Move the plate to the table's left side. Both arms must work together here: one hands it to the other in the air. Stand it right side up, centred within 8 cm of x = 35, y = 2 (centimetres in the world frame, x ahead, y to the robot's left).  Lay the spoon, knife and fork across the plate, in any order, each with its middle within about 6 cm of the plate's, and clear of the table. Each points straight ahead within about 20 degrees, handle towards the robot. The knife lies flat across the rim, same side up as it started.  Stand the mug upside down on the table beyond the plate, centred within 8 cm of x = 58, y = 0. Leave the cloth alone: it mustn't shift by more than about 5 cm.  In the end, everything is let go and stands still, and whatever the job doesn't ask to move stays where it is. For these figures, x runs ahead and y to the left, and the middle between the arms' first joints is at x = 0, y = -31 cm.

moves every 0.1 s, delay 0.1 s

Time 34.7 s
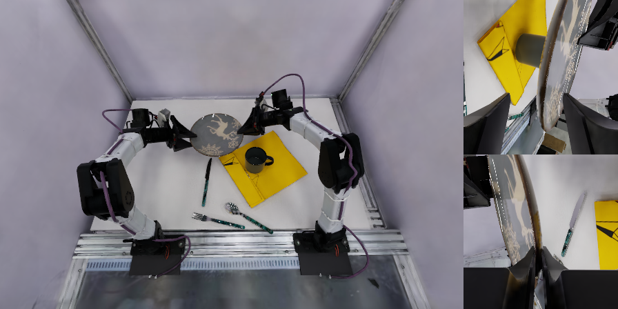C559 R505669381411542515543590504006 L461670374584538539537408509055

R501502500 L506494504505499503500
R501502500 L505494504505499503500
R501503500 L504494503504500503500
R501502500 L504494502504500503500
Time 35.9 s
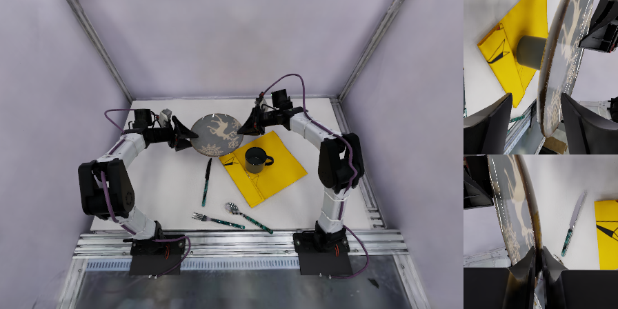C559 R506670381411542515543590504006 L462671374584538539538408509051

R500502500 L500493502503499501500
R501502501 L499495502503499501500
R501502501 L500495502
R500502501 L500496502
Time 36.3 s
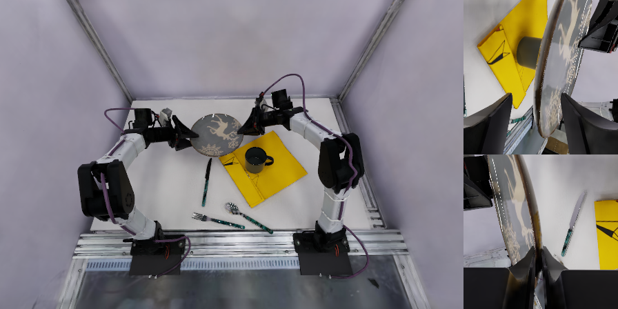C559 R506670381411542515543590504006 L462670374583539540539408508051

R500502500 L500497501
R500502500 L500497501
R501502501 L500497501
R500502501 L500497501
R500502501 L500497501
R500502500 L500497501
R501502501 L500497501
R501502501 L500498501
R500502501 L500498500
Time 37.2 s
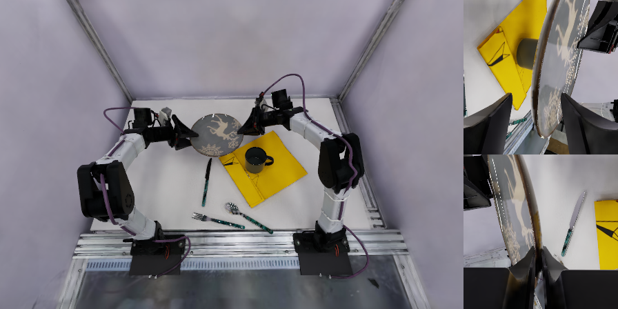C559 R506670381411542515543590504006 L462669374583539541540408507051

R500502500
R500502500
R501502501
R500502501
R500502501
R500502500 L500501500500500500460
R500502501 L500501500500500500460
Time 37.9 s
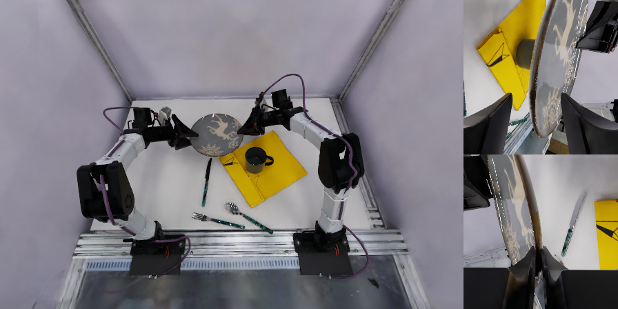C559 R506670381411542515543590504006 L462669375583538541540408506045

R500502501 L500501500500500500461
R501502501 L501501500500500500488
R500503500 L501499499500501499494
R500503500 L501499499500501499495
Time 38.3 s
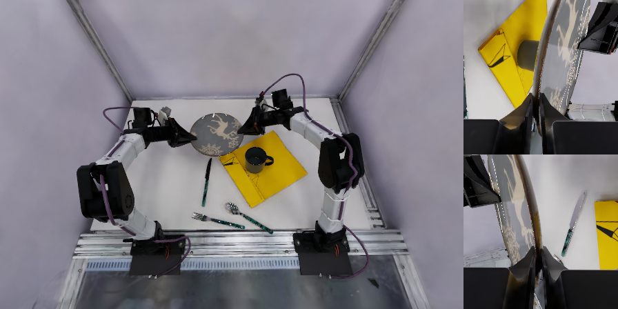C559 R506669381411542515543590504006 L462669375582539542540409506007

R500503500 L501499499500501499495
R500503500
R500503500
R500503500
R500503500
R500503500
R500503500
R500503500
R500503500
R500503500
R500503500
R500503500
R500503500
R500503500
R500503500500501500540
R500504500500501500540 L501498499
R501505500500501499538 L501496499
R503511501499503497507 L501493500
R515514503497503495500 L493491500
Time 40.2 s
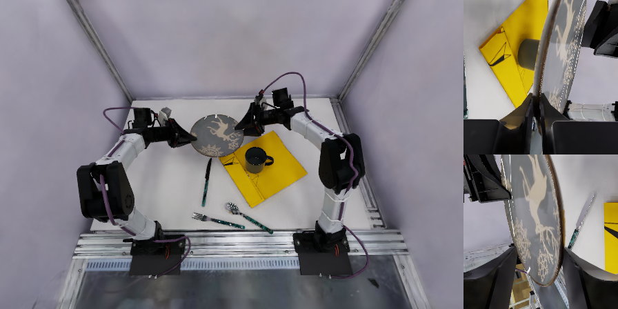C559 R505666380408538514539592507048 L462670374582540541540409507006

R527513505497504495500 L486489500
R535511499500503493500 L473490495502498499495
R542509494503502491500 L461491491503495498495
R537511491503502490500 L462490491504495497495
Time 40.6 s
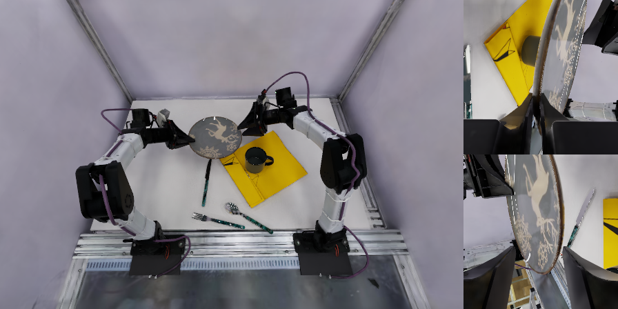C559 R509665380408537513538592509050 L458671373581542541542410510006

R526519477505499488500 L467495482505492496495
R517531466505497485500 L476499473506491495495
R513538461505497483500 L480501469507490495495
R512538461507498481500 L477499474509487495495
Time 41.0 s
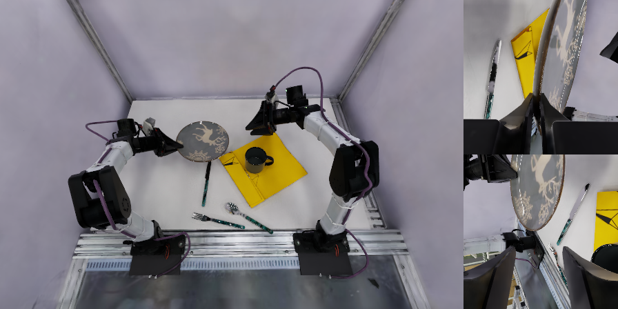C559 R516660375409538515540589520050 L447676368575544550541411517006

R509538461509498480500 L473499481511485496495
R509539462510498480500 L473501483511484496495
R510541462510498479500 L472503482510484496495
R512543463511499478500 L472504482510484496495
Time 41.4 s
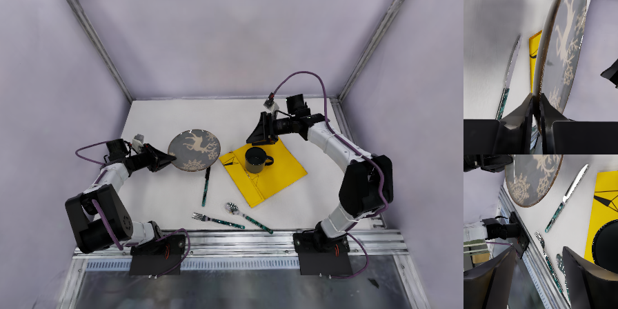C559 R515661361411543515545582535050 L438682358565542563537410522006

R512543466510499478500 L473503484510485497495
R513545464511499478500 L475502485510486497495
R514546464513499477500 L478500486510488497495
R515547468511500478500 L482497489510490497495
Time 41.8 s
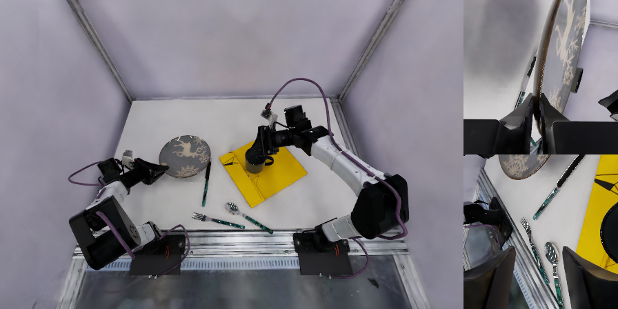C559 R515663348414549516550571550050 L429689351552541575532409527006

R514547470513500478500 L485496491510493497495
R515547472514501478500 L488494492510495498495
R515549473513501478500 L490493493510496498495
R516550473514501478500 L493494495509498498495
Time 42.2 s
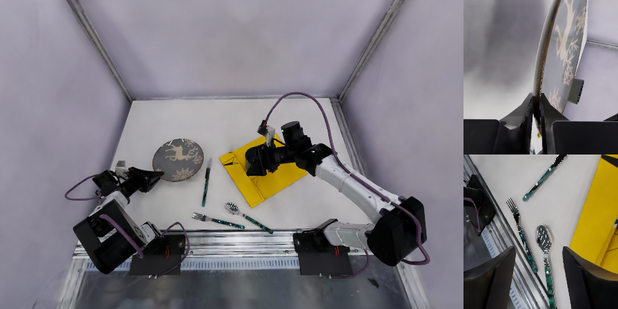C559 R515668334418555517552558562050 L424693347543539581527409530006

R516549476516502478500 L497495497508500499495
R516551477515503478500 L499495499508501499495
R517551477516503477500 L500498500507502499495
R517550480517504477500 L500501500506502499495
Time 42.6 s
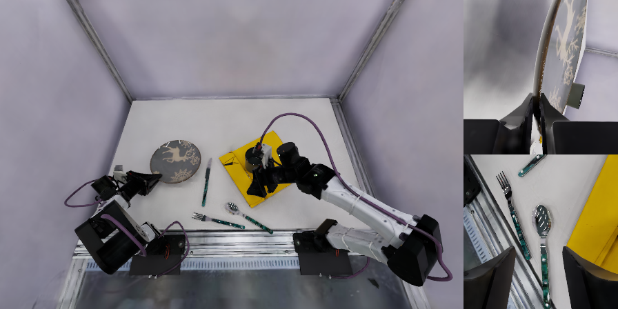C559 R514674320422559519551544574050 L422694346539538584527408529006

R518550483517504478500 L499502501505502499495
R519549483518505478494 L499504501505502499495
R520548484519506478494 L499505501505501500495
R519545487519507479500 L498505501505501500495
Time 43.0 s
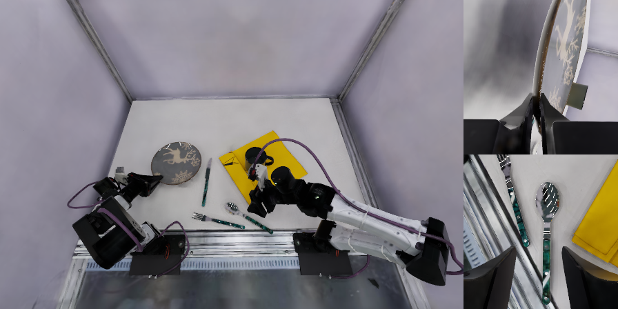C559 R514681307426564521548527583046 L422698345539539583526408530006

R520543492518508480500 L498506501505501500495
R520540498518510482500 L496508502504500501495
R520534507515512484500 L496511502504500501495
R519528515513513487500 L496513501504500502495
